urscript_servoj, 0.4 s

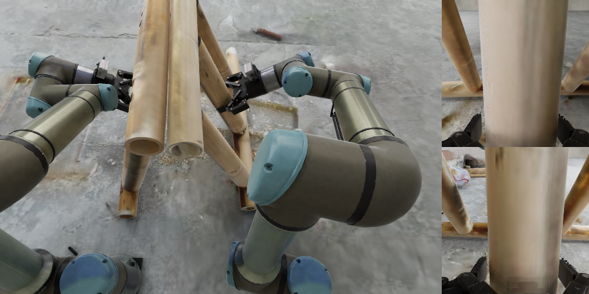R joints 77 -76 99 -86 -33 57, 553 -37 246, -5 87 -48, 100 8 4, 87. L joints 93 -77 107 -125 -151 -94, 548 205 262, 8 -87 -49, -100 -8 -2, 88. Camera -18 -43 913, 50 -1 -87, 1 -100 2
servoj([1.3417, -1.3207, 1.7225, -1.4958, -0.5831, 0.9868]) # right
rq_move(2) # right
servoj([1.6226, -1.3461, 1.8666, -2.1864, -2.6293, -1.6365]) # left
rq_move(0) # left

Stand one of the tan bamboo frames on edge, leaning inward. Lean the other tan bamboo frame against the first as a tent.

servoj([1.2985, -1.3502, 1.6521, -1.4059, -0.6624, 0.9763]) # right
rq_move(0) # right
servoj([1.6678, -1.3874, 1.7722, -1.9641, -2.5599, -1.5406]) # left
